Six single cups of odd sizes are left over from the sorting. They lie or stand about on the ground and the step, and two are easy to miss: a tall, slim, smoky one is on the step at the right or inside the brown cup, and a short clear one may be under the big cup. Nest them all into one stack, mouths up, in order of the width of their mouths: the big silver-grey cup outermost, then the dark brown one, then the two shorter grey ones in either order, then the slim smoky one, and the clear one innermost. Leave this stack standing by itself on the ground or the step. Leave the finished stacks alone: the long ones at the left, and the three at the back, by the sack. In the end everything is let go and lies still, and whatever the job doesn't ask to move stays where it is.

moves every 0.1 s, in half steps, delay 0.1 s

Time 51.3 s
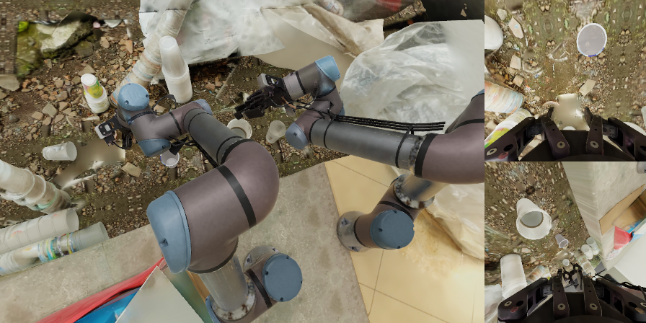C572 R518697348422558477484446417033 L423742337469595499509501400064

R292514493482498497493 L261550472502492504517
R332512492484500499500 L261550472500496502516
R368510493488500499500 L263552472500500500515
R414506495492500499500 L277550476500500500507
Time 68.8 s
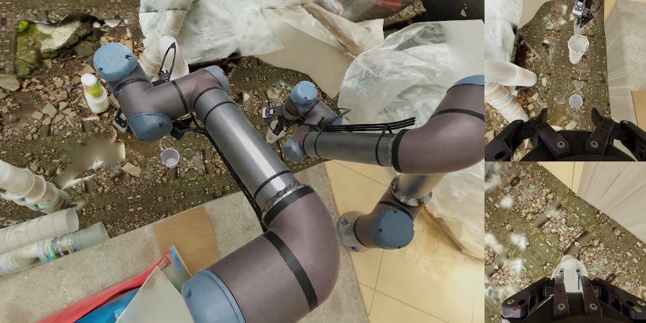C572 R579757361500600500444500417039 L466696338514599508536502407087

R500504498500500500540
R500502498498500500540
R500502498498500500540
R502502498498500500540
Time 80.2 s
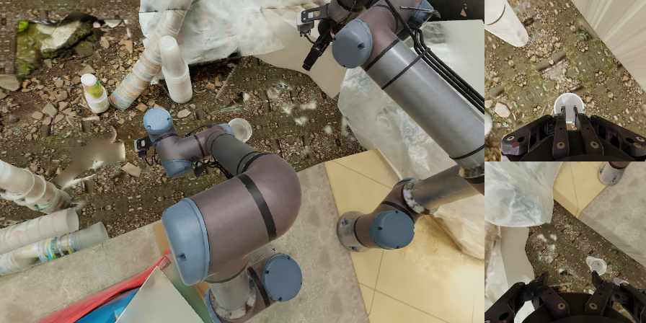C572 R579663380500600500444500417088 L468756326500600500468500405017

L500574500
L500556500
L500538500500500500540
L500522500500500500540
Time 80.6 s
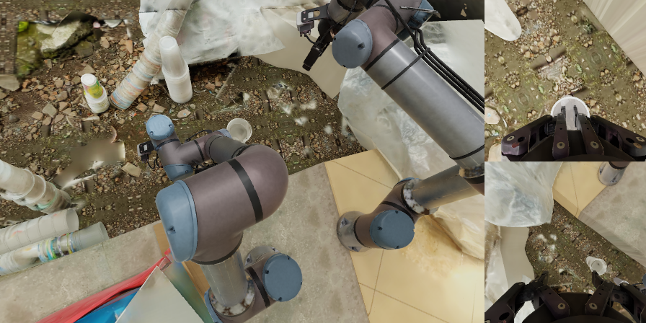C572 R579663380500600500444500417088 L469764326500600500468500405017

L500512500500500500540
L500506500500500500540
L500502500500500500540
L500502500500500500540
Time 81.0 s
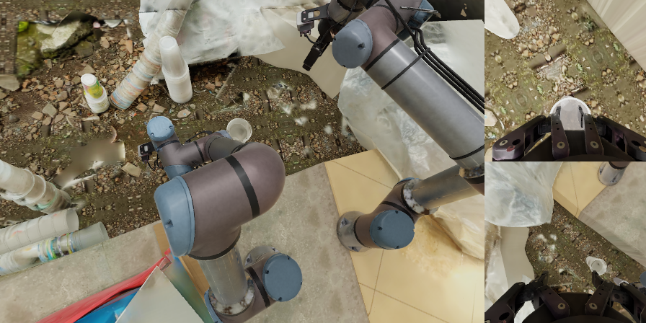C572 R579663380500600500444500417088 L468766326500600500468500405036

L500502500500500500540
L500502498500500500540
L500486498498500500540
L500470498498500500540
L518422503498504500540
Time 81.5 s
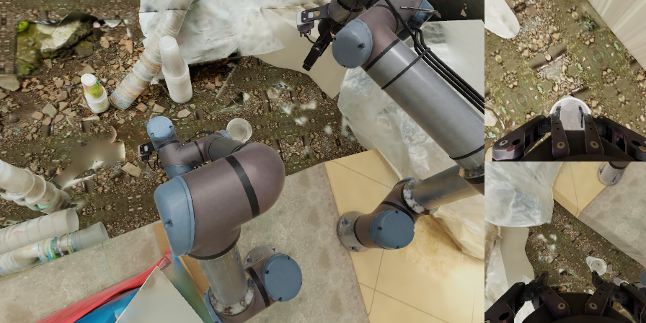C572 R579663380500600500444500417088 L469766326500600499468500405036

L531374513500510500540
L556338527502516500540
L578318533502520500540
L603316541502524500540
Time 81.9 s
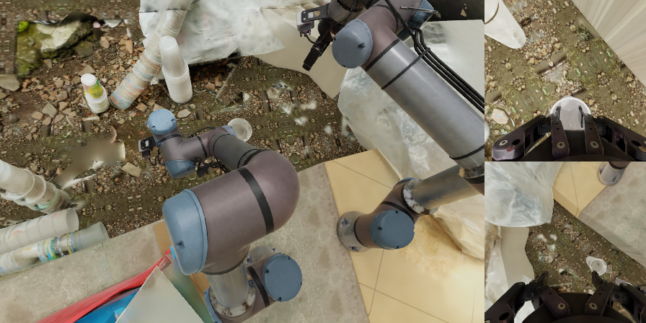C572 R579663380500600500444500417088 L473751328500600499464499407036

L623318546500524500540
L642330554500526500540
L658340559500526500540
L673362565502526500540
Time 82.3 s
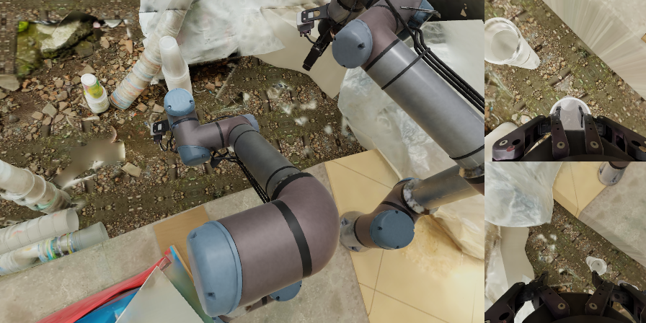C572 R579663380500600500444500417088 L488731334500600499454499411036

L685378568502524500540
L693404570502524500540
L699424573502522500540
L685448568500520500540
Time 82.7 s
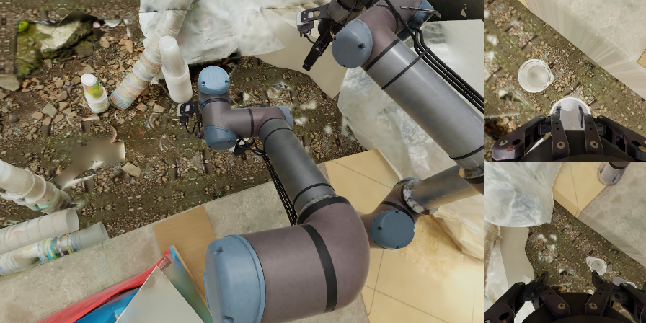C572 R579663380500600500444500417088 L510718342500600499445499417036

L672466560500518500540
L635480547500514500540
L605488537502510500540
L568492524502506500540
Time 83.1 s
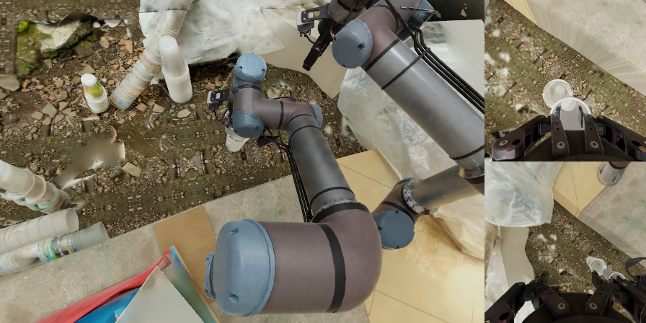C572 R579663380500600500444500417088 L529714349500600499439499421036

L541496515500504498540
L521496510500502498540
L509496507500502498540
L506496502500500500540
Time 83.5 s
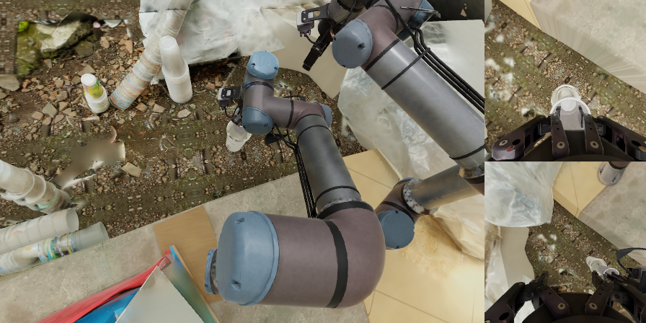C572 R579663380500600500444500417088 L534714350500600499438499422036

L502496502500500500540
L502496502500500500540
L500496502500500500540
L500496502502500500540
L500496502502500500540
L500496502502500500540
L500496500500500500540
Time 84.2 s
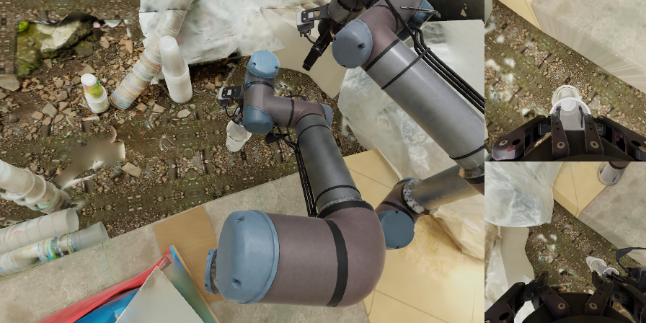C572 R579663380500600500444500417088 L534714351500600499437500422036

L500496500500500500540
L500496500500500500540
L500496500500500500540
L500496500500500500540
L500496500500500500540
L500496500500500500540
L500496502500500500540
L500496502500500500540
L500496502502500500540
L500496502502500500540
L500498502502500500540
L500498500500500500540
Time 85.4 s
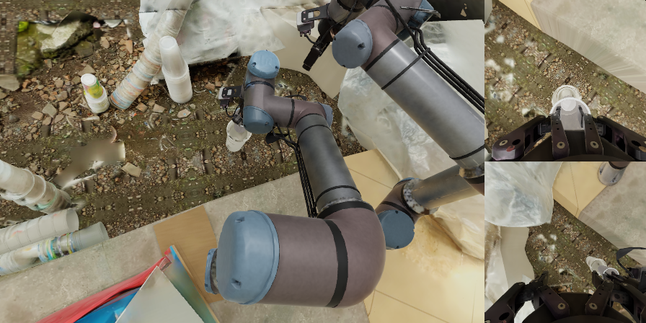C572 R579663380500600500444500417088 L534713351500600500437500422036

L500500500500500500540
L500500498500500500540
L502520500500500500540
L504542502500500500540
L504576502500500500540
L502606500500500500540
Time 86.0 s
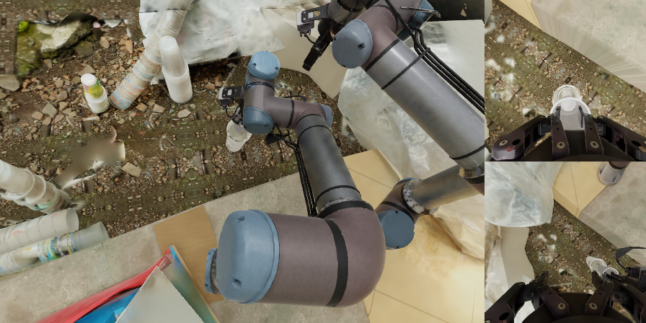C572 R579663380500600500444500417088 L534716351500600500437500422036

L502620500500498500540
L500626498500498500540
L500618498500498500540
L500610498500500500540
